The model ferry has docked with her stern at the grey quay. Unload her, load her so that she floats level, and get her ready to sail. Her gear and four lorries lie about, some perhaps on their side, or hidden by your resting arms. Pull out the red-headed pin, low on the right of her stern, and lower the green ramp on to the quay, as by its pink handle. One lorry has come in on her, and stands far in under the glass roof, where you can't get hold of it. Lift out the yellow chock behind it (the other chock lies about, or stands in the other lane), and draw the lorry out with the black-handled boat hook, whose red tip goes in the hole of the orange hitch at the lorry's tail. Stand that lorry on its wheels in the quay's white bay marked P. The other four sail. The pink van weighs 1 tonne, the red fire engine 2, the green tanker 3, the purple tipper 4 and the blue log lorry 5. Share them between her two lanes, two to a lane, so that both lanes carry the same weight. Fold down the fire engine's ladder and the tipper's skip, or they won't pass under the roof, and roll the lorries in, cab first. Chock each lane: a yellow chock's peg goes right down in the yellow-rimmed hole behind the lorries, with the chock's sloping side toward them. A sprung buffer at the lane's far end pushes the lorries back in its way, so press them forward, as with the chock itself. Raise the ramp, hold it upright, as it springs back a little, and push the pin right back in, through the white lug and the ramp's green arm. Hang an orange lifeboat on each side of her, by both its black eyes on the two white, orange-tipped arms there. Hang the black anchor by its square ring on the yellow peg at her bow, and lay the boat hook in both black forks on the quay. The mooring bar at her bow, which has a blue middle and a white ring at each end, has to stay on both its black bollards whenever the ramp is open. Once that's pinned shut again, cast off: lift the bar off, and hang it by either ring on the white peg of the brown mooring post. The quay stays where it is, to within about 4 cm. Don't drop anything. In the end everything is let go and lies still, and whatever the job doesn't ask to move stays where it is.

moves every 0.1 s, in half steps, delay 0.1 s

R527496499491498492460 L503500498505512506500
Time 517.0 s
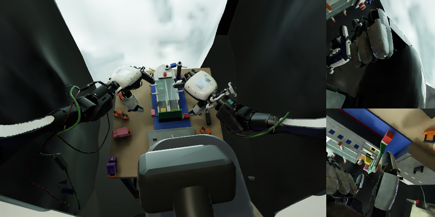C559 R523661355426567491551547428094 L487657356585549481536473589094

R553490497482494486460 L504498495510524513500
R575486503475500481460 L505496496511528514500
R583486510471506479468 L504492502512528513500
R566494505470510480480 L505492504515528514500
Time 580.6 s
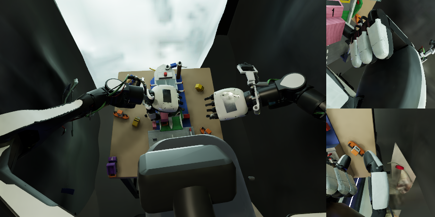C559 R555656335501597475600501509027 L505670340514587452598493517029

L502498499500500500508
L502500499500500500506
L500500500500500500505
L499500498500500500505
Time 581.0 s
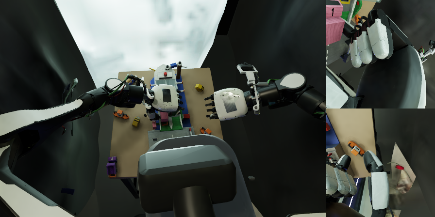C559 R555656335501597475600501509027 L505670340514587452598493517032

hold
L496474505
L492450513
L477432535502490499540
L458430554502480499540
L446448564503474500540
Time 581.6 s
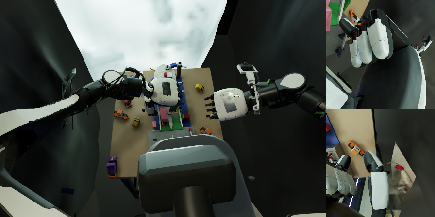C559 R555656335501597475600501509027 L502660344516586451598494521056

L442464566503472500527
L445474560501472502518
L443484561501472502510
L444490562501472502507
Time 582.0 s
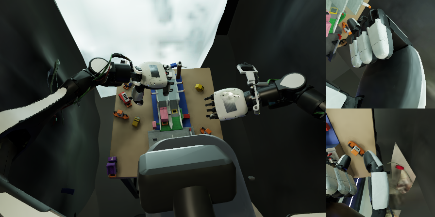C559 R555656335501597475600501509027 L492654355524586455592495538078

L445498560501472502505
L448502560500472500500
L446508558498472501500
L445512560500472503500
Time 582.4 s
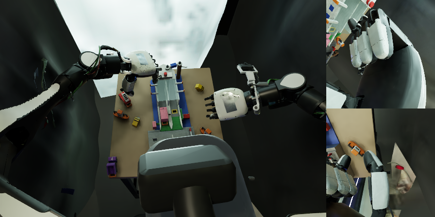C559 R555656335501597475600501509027 L482654367531586460583495555079

L450520556500474503500
L451524555498476501500
L451526555498476501500
L451534555500474503500
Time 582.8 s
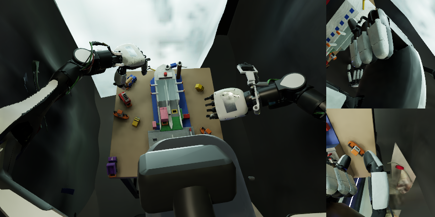C559 R555656335501597475600501509027 L473657376536586464574496567079

L454540552498476504500
L459542546498478504500
L476530531498486501500
L483528523498490501500
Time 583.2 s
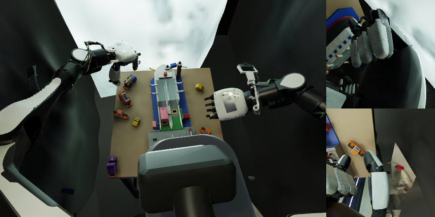C559 R555656335501597475600501509027 L464664386541586470562498578079

L483528520498490501500
L485528519498492501500
L486524515498492501500
L490520513498494501500
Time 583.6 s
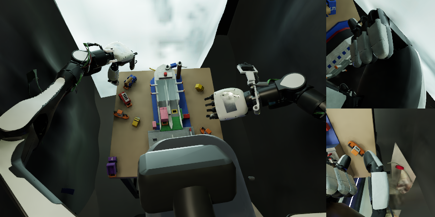C559 R555656335501597475600501509027 L462668389542586472558498581079

L492516509500496503500
L492514509500496503500
L493514508
L492514509500496500500
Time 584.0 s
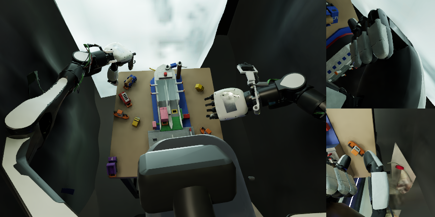C559 R555656335501597475600501509027 L460670391542587473556499583079

L492514509
L495510504
L498506501
hold
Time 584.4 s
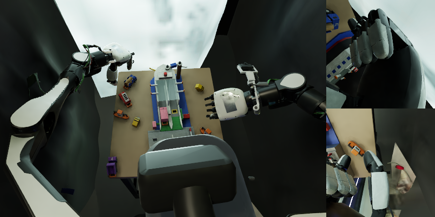C559 R555656335501597475600501509027 L459672392543587474554499584079

hold
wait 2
L518512501
L537520502
L541534501
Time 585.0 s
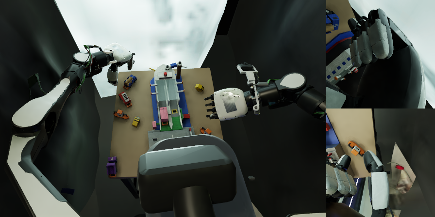C559 R555656335501597475600501509027 L460673393543587475553499585080

L538540497
L522530496
L509524496
L502520499
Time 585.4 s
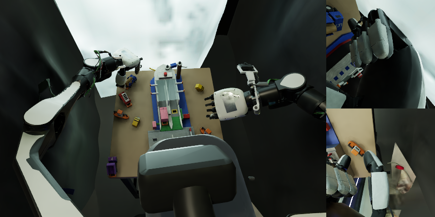C559 R555656335501597475600501509027 L467679392543586473555498583080

L497516500
L497508500
L503502500500500500460
L502500499500500500460
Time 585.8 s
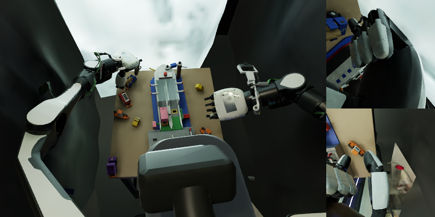C559 R555656335501597475600501509027 L466681392542587474555499584076

L500500500500500500460
L497502500498500501460
L499502498498500501460
L500502500500500503460
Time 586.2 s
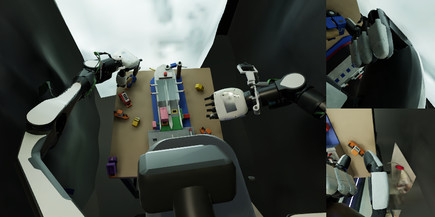C559 R555656335501597475600501509027 L466680392543586473554499584057

L500490500
L500478500
L500466500
L501458502
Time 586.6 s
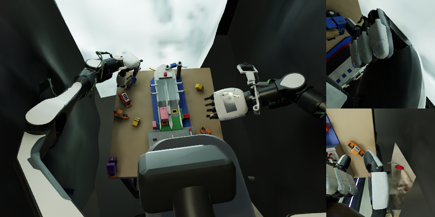C559 R555656335501597475600501509027 L466680391540587472555501583057

L499464506
L498476507
L498488504
L500490503
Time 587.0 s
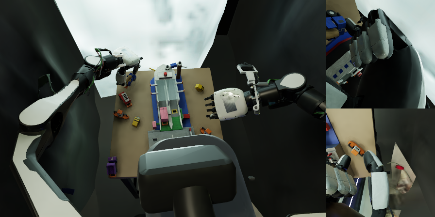C559 R555656335501597475600501509027 L466676391540587472555501583057

L501490504
L500490503
L500492503
L500494503
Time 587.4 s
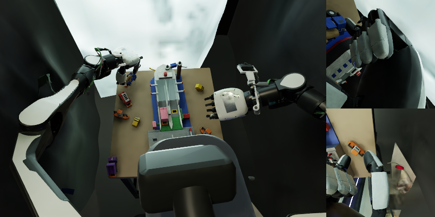C559 R555656335501597475600501509027 L466676392541587473555500584057

hold
hold
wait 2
L500476480501500492490
L501452462502498486490
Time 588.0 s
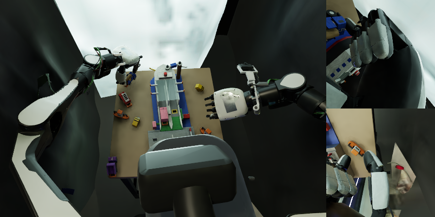C559 R555656335501597475600501509027 L467674391543586473555499584057

L493428435505490484490
L485418421508484484490
L483432415506480488490
L481452419505478494490
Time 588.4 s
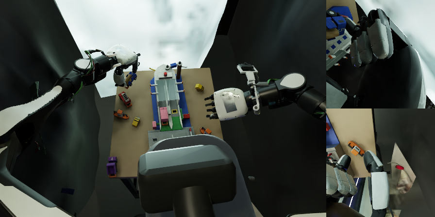C559 R555656335501597475600501509027 L468663380553582478549491587057

L485464421505478496490
L493476418503478498490
L494484416503476498490
L494492416504474502490
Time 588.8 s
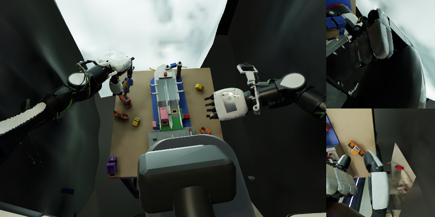C559 R555656335501597475600501509027 L467656365560580491532487594057

L492498440502484503490
L495504441500482503490
L493508435498478504490
L497512420498474504490
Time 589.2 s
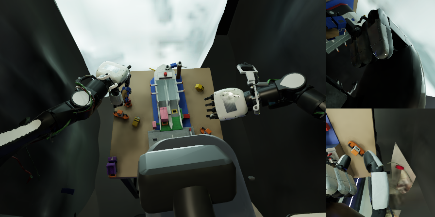C559 R555656335501597475600501509027 L466656353559581500518487597057

L499510443498484504490
L499520446496486505490
L496530442495482506490
L497540430490480507490
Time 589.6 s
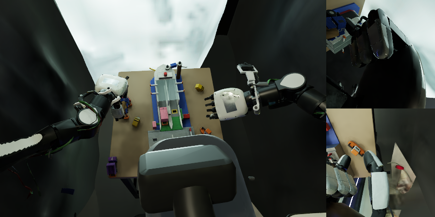C559 R555656335501597475600501509027 L466658344557582505508489599057

L505528446492488506490
L505534454492490506490
L505546454490490507490
L503554448488490507490
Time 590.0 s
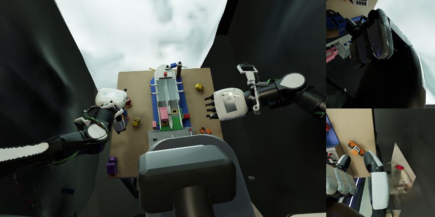C559 R555656335501597475600501509027 L465666333553585507495495600057

L507542457491494504490
L504536469494496505490
L503534478495496504490
L503532480495496504490
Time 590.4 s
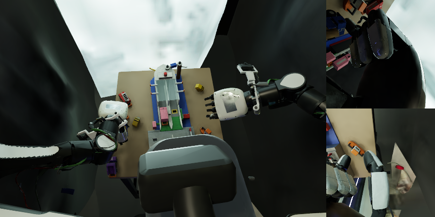C559 R555656335501597475600501509027 L465672327551586505491499600057

L502528483
L502524489497500502490
L500516493
L499512498
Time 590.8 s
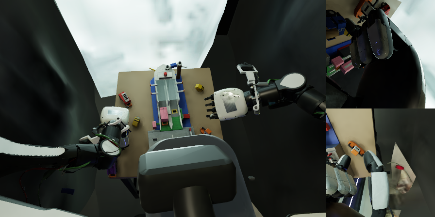C559 R555656335501597475600501509027 L466677324550586503490502599057

L499514498
L499516498
L498518497
L499516498
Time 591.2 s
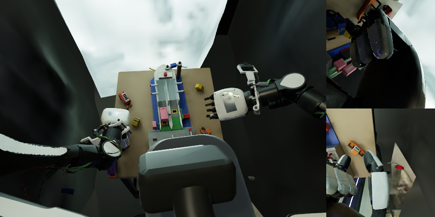C559 R555656335501597475600501509027 L466679324550586504490502599057

L499510498
L497504500
hold
hold
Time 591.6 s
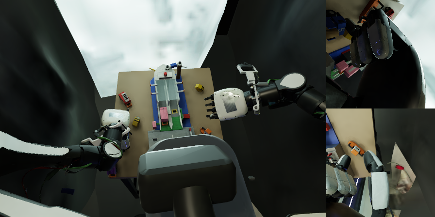C559 R555656335501597475600501509027 L466681324550586503490502599057

L500502500500500500528
L500502500500500500528
L499500498501500502524
L499502498498500501513
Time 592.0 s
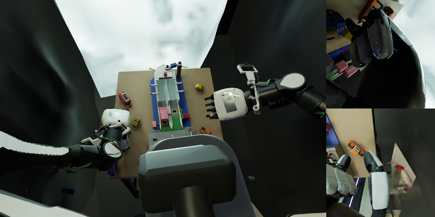C559 R555656335501597475600501509027 L466680325550587504490501599071

L500502497498500501508
L502500499500500500506
L502500499500500500505
hold
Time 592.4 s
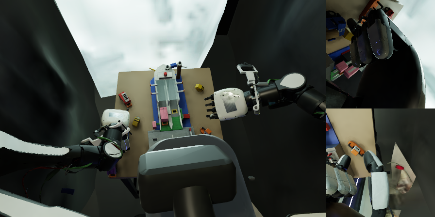C559 R555656335501597475600501509027 L466681324550587504490502599075

hold
L493476500
L487454500
L486454505498510501469
L487468510494518502469
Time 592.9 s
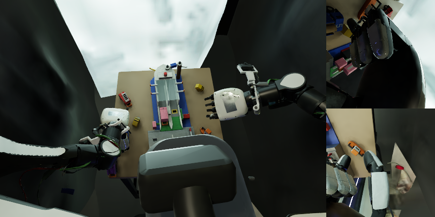C559 R555656335501597475600501509027 L465677324549587501492504600073

L490484507490526503478
L492488509491532502492
L490492507490534500500
L489494506490534500500
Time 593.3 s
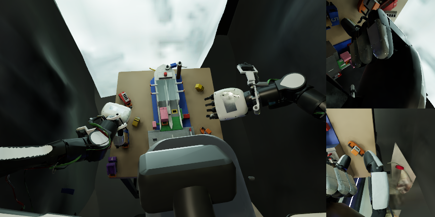C559 R555656335501597475600501509027 L465674324546587485513511599049

L489492508493534500500
L490494507493536500500
L490494507493536498500
L493494508495536496500
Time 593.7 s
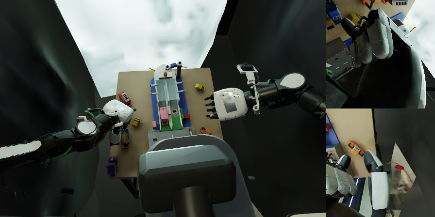C559 R555656335501597475600501509027 L464674324539586468538517591049

L492496509496536495500
L493498508498536494500
L492498506498536494500
L492498506500536493500
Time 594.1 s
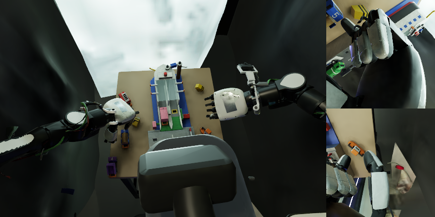C559 R555656335501597475600501509027 L464673325530584455563518575049

L495500506501536492500
L494500505503536490500
L497502502503538490500
L496502501503538490500
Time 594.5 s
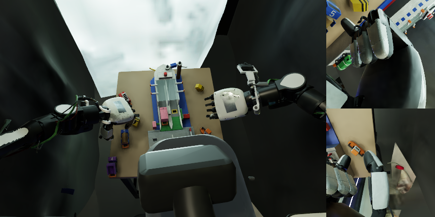C559 R555656335501597475600501509027 L463673326523584450581512557049

L495502504504536489500
L495502504506536488500
L495502504508534487500
L497504502508534487500
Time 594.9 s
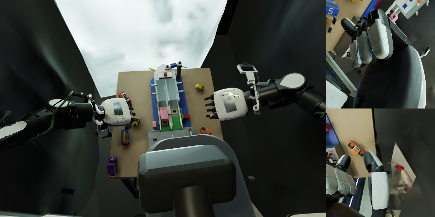C559 R555656335501597475600501509027 L463672326516585450594502535049

L496504501508534487500
L498504501509534486500
L498502501506520491500
L499504498499506496500
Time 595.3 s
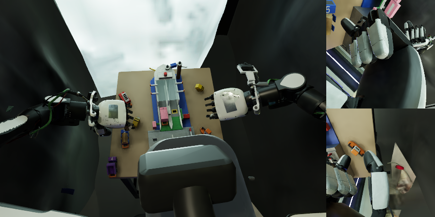C559 R555656335501597475600501509027 L462673326513587452599494516049

hold
hold
hold
hold
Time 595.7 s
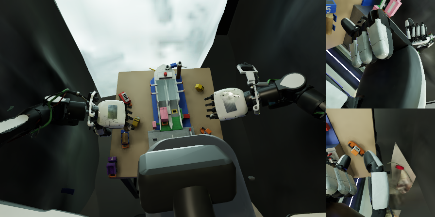C559 R555656335501597475600501509027 L462673326514586451599492515049

L514508489
L529516478
L531528471
L525536473
L512528483
